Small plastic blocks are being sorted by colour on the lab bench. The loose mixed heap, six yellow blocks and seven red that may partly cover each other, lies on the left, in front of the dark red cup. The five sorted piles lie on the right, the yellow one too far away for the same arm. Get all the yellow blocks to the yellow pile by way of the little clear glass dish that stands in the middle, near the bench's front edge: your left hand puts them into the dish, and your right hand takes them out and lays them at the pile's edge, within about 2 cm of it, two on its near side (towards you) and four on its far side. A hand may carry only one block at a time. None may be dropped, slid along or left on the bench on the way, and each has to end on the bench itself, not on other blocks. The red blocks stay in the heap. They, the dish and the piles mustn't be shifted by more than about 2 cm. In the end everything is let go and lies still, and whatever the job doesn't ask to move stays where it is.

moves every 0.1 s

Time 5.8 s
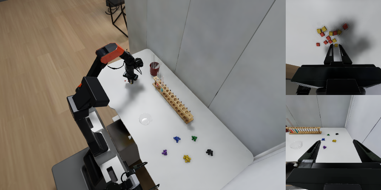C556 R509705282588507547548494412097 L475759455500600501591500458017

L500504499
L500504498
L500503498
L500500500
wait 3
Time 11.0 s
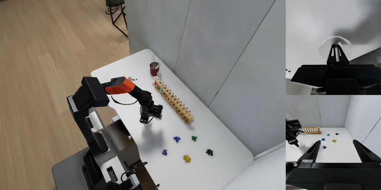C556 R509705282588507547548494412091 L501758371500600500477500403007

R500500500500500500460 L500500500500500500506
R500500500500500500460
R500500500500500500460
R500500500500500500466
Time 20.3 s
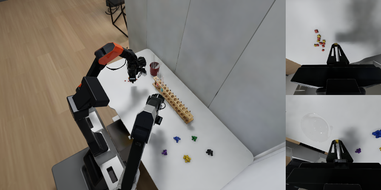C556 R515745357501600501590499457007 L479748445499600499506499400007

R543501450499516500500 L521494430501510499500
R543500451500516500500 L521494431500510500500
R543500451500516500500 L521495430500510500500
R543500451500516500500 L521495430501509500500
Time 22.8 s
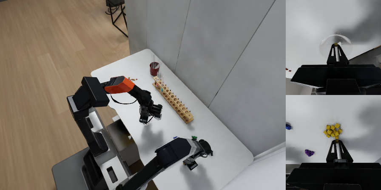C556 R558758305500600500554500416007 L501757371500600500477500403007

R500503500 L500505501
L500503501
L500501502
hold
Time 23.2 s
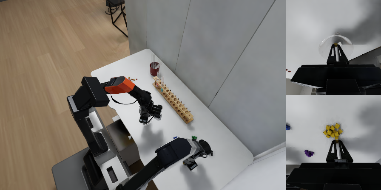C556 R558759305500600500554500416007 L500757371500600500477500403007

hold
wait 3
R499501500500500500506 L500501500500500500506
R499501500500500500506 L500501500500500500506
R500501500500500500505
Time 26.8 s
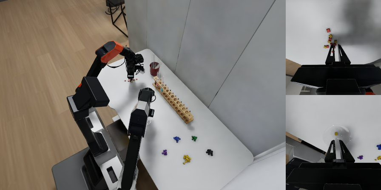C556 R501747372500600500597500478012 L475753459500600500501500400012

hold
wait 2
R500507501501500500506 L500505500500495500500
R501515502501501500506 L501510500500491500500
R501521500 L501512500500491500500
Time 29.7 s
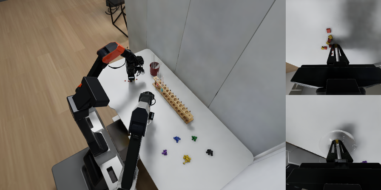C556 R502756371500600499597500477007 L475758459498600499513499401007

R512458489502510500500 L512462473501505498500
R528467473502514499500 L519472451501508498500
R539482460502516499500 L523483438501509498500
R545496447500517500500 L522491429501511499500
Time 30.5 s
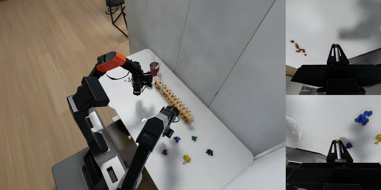C556 R530747340500600499579499439007 L489746414500600500496500400007

R544501448500518500500 L521498428500511500500
R544501448501518499500 L521498428500511500500
R545501448501517499500 L521499428500510500500
R540502453500517500500 L519501433500510500500
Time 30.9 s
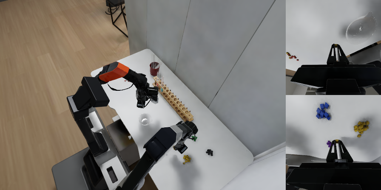C556 R547748320500600500563499423007 L497744388501600500484500401007

R536504459500517500500 L517503438500510501500
R525510472500510500500 L512508455501506501500
R516512483500503499500 L509512469501503500500
R507507494 L502510485
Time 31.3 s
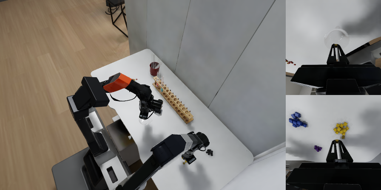C556 R556751311501600499554499416007 L501745372501600500477500403007

R501502498 L501505495
hold
L501499501
L501498501
L501498501
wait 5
R500506500 L501507500
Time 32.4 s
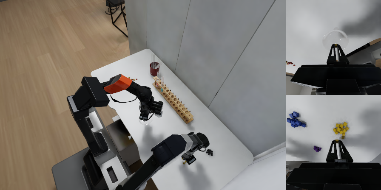C556 R556752310501600499554499416007 L501747371500600501477500403007

R500511500 L501515500
R499513499 L500521501
R498514499 L499523501
R499512500 L499520501
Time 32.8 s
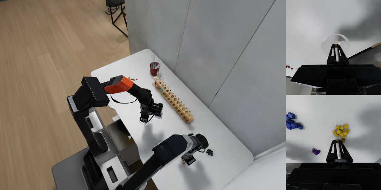C556 R556756310502600500554499416007 L502752371501600500477500403007

R499510500 L499517501
R499507500 L499512501
R499506500 L499510501
R499504500 L499506501
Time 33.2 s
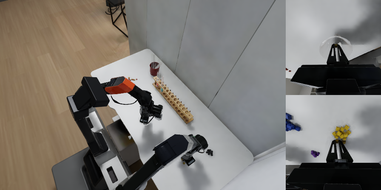C556 R556758310501600500554499416007 L502757371501600500477500403007

R499502500 L499504501
L500502501
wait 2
L499502501
hold
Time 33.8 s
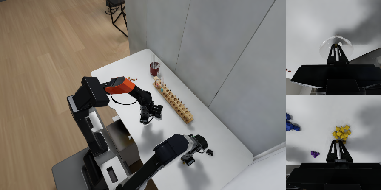C556 R556759310501600500554499416007 L501758371500600500477500403007

hold
hold
hold
R500500500500500500514 L500500500500500500510
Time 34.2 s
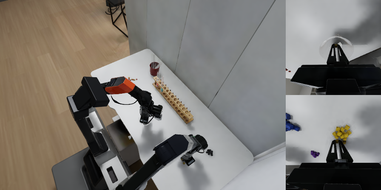C556 R556759310501600500554499416009 L501758371500600500477500403008

R500501500500500501506 L500500500500500500510
L500500500500500500508
hold
hold
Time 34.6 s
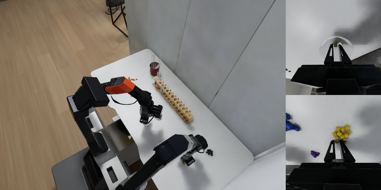C556 R556759310501600499554499416014 L501758371500600500477500403016

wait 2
R499494500 L500490500
R500487500 L500481500
R496476506500497499500 L498468511499491500500
R493469513501493498500 L495460523499482499500
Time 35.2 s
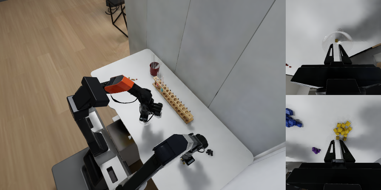C556 R554755311498600499556500417014 L500751374498600501484501401016

R480474528502488497500 L488471546500476498500
R470485539501486498500 L483485562500474498500
R462492545500484499500 L477494571500472500500
R461494545500483499500 L477496572499471499500
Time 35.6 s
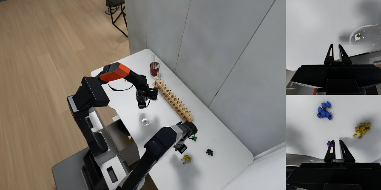C556 R542750325499600500570500429014 L494748396499600501519501402016

R461493545500483499500 L477497571499472498500
R462492545501484499500 L477498572500471499500
R462492546501484499500 L477499571500471499500
R462493545501484499500 L477500571500471499500
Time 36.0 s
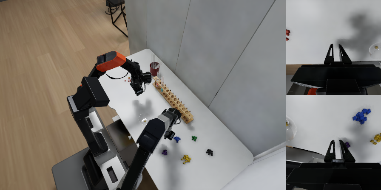C556 R529748340500600500582500443014 L486748419499600500549501413016

R462494546501484499500 L477501571500471500500
R462494546501484499500 L477501571500471500500
R462494546500484499500 L477503571500471500500
R462494545501485499500 L477504571500471500500
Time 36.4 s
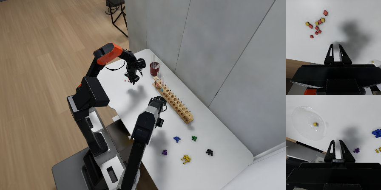C556 R512746358499600499593500464014 L477749448500600501580501440016

R467495541501486499500 L478506566500471500500
R472496535501487499500 L479508560499471500500
R481500526501493499500 L485513542499482500500
R488503518 L490516527499493501500
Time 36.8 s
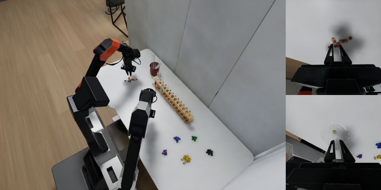C556 R502746370500600499597500477014 L470751469500600501594500467016

R495501509 L496512510
R499499503 L499506503
R501497501
R501496501
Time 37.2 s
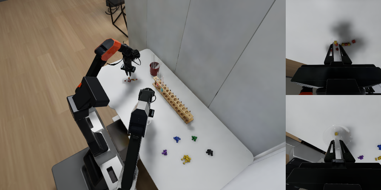C556 R501747371500600499597500477014 L469754470499600500595501468016

R501496501
R501496501 L502500499
R501497501
hold
hold
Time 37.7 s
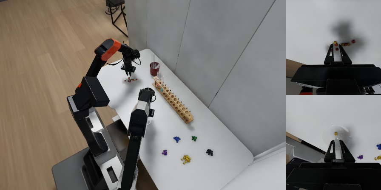C556 R502747371500600500597500477014 L470754470499600500595501468016

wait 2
R500508501500501500506 L500505500500495500500
R500515501500502500506 L499509500500489500500
R500521500 L498511499500489500500
R499524499 L498512498499491500500
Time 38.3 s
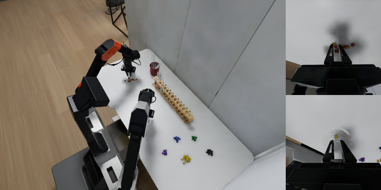C556 R502751373501600501597500475019 L470756470500600501598500479016

R499522499 L498510498499495501500
R500519499 L498509499
R500513499 L498507499
R500509499 L499506499
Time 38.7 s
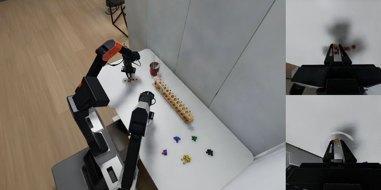C556 R502757373500600500597500475019 L470759470500600500598500482016

R500505499 L499503499
R500503499 L499502500
R500502499 L498501500
L498501500
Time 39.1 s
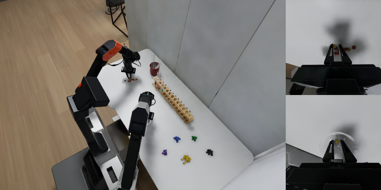C556 R502757372500600500597500475019 L470759470500600500598500482016

hold
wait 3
R500501500500501500488 L500501500500500500489
R500501500500501500488 L500500500500500500489
R500501500500500500494 L500500499500500500494
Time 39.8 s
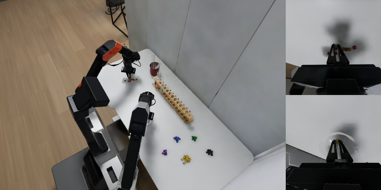C556 R502758372500600500597500475007 L470759470500600500598500482007

R500500500
hold
hold
R500492500 L500491500
R500484500 L500482499
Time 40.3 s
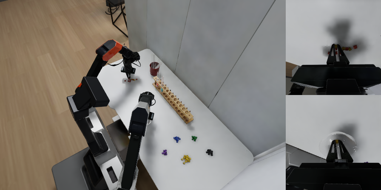C556 R501757372500600499597500475007 L469758469498600499598502482007

R506469495501507500500 L506471487501510499500
R513458492502514500500 L512463475501520498500
R530467477502520500500 L519471453501527498500
R544483466502523500500 L524482440501529498500
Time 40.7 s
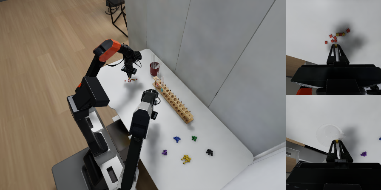C556 R509745367501600501590500456007 L473749458499600499591501458007

R551497454499525500500 L525491430501532499500
R551502452499524500500 L525493430501532499500
R549502454500524500500 L524494429500532499500
R549500454500525500500 L524494430500532498500
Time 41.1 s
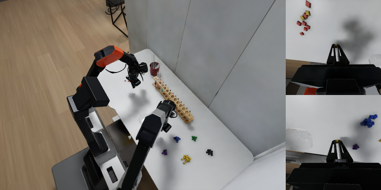C556 R528747349501600500571499429007 L482747432499600500566500425007

R550500455500524500500 L523495429500532499500
R550501455500524500500 L523495429500532499500
R550502455501525500500 L524496429500532499500
R550502455501525500500 L523498429500532500500
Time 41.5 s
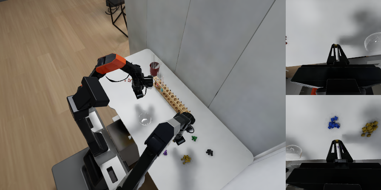C556 R544747334501600500548499412007 L489745410500600500535500406007

R551502455500525500500 L523499429500532500500
R551503455500525500500 L523500428500532500500
R546504460500524500500 L521502434500531500500
R540505464501523500500 L519504439500531500500
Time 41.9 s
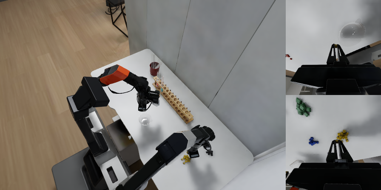C556 R565749316501600499512499401007 L498744382500600499488499401007

R527509476501513500500 L513509456501519501500
R517512485500504500500 L509512469501506501500
R508508494 L503510485
R504503499 L502506495
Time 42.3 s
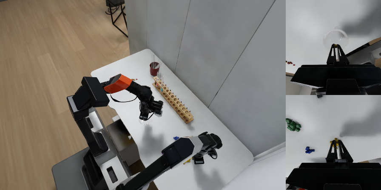C556 R570753310499600499504499400007 L501746371499600500477500403007

R502499500
R502498500
R501498500 L501498500
R501498500 L501498500
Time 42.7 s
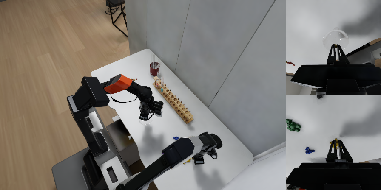C556 R571753310500600499504499400007 L501747371499600500477500403007

R501498500
hold
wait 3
R500505501 L501507500
R501511501 L501515500
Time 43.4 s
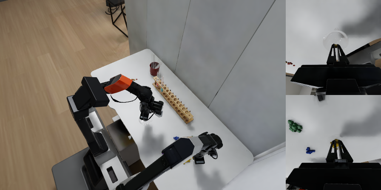C556 R572753311501600500504500400007 L501748371500600500477500403007

R500513500 L501521500
R498515499 L500523501
R498513500 L499520501
R499511500 L499517501
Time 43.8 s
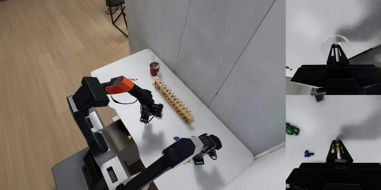C556 R572756310501600500504500400007 L502754371500600500477500403007

R498508500 L499512501
R498506500 L500509501
R498504500 L500505501
R499503500 L500503501
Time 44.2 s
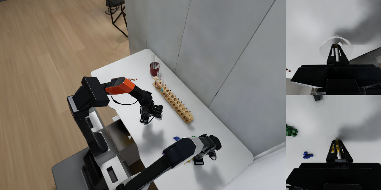C556 R572758310501600500504500400007 L502757371500600500478500403007

R499502500 L500502501
R498502500
R498502501
R499502500
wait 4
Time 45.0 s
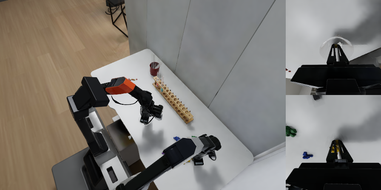C556 R572759310501600499504499400007 L502758371500600500477500403007

R500500500500500500506 L500500500500500500510
R500500500500500500506 L500500500500500500510
R500500501500500500505 L500500500500500500508
hold
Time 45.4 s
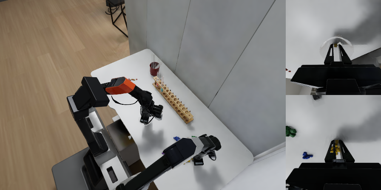C556 R572759310501600499504499400012 L502758371500600500477500403016

hold
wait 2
R500492500 L500491500
R499484500 L500483500
R491476508500493500500 L498469509500501499500
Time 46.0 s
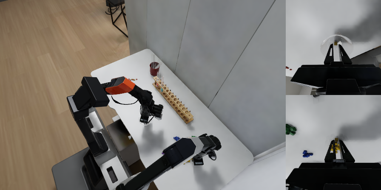C556 R571758310499600499504499400012 L501756371498600501477500403016

R484470517501486499500 L496460518499502498500
R469477531501479499500 L491469541499502498500
R458487539501477499500 L487483558
R450495542500475500500 L482493568500500499500
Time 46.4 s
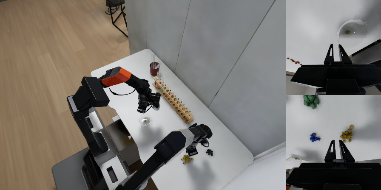C556 R558749322500600501533501405012 L497748387499600501471501404016

R450496542499475500500 L481496569
R451495542499476500500 L481496568499500499500
R451494543500475500500 L481497568
R451494542501475500500 L481499569500499499500
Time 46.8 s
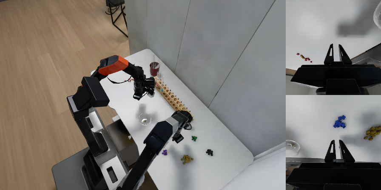C556 R542748337500600500559500419012 L491748409499600500468500405016

R451495541500475500500 L481500568500499499500
R452494542500475499500 L481500568500499499500
R452494544501475499500 L481501568500499500500
R451496543500475500500 L481501569500499500500
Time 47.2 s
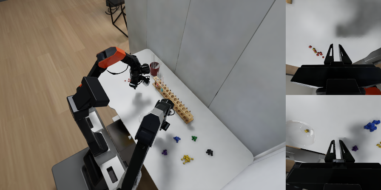C556 R523746353500600500583500444012 L484749435499600500464500407016

R452496542500476500500 L481503568500499500500
R457498539500477500500 L482506562500499500500
R462498535501477499500 L484508556499499500500
R474502525501487499500 L489511538
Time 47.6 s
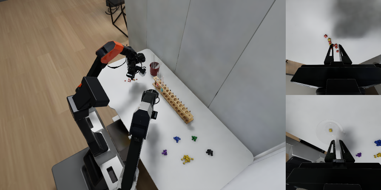C556 R506745367500600500596500473012 L478750458500600501461501408016

R482505517500496500500 L492515525
R493504508 L496511510
R499502503 L499505502
hold
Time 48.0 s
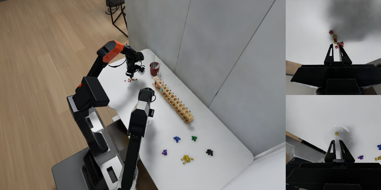C556 R501747372499600499597501478012 L476754465499600500463500407016

hold
hold
R501498500
hold
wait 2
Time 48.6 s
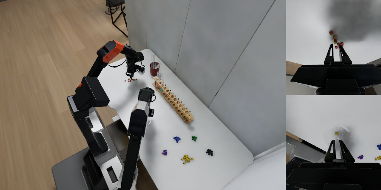C556 R501747372500600500597500477012 L476754464499600500463500407016

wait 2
R501508501500500500506 L502506500500499500500
R501516502500500500506 L503512500500497500500
R501522501 L502513499
R501525499499501500500 L501514498
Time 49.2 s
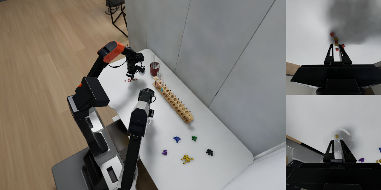C556 R501751373500600501597500477017 L477757465500600500466500406016

R501522498 L501510498
R501518498 L500508499
R500513498 L498505499
R500510499 L496503500
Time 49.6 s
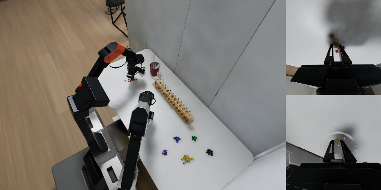C556 R501757373500600501597500477017 L477759464500600500466500406016

R500506499 L495501501
R501504500 L496500502
R501503499 L495500502
R501503499 L494500502
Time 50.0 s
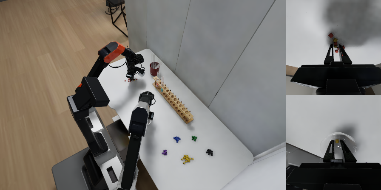C556 R501757373500600501597500477017 L475759464500600500465500406016

R501502499 L497501501
L500502500
hold
hold
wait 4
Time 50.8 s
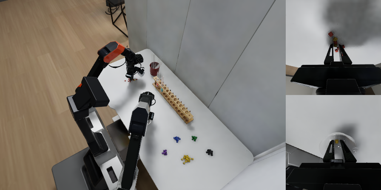C556 R502758372500600500597500476017 L475759465500600500466500406016

R500500500500500500489 L500501500500500500489
R500500500500500500489 L500501500500500500489
R500500500500500500494 L499501500500499501494
hold
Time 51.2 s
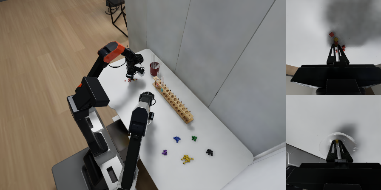C556 R502758372500600500597500476007 L475759465500600500466500406007

hold
hold
R500491500500500500506 L500490499
R500482500 L500480498
